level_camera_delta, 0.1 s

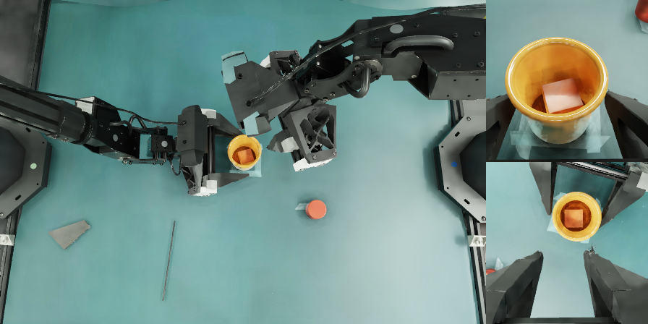R 41 494 152, -38 92 -13, -29 2 96, 30. L 4 643 154, 90 44 2, 3 -1 -100, 65. Camera 673, 1 98 22, 100 -1 0

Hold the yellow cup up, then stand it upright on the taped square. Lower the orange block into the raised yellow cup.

R500500500500500500499 L476481500500499499501
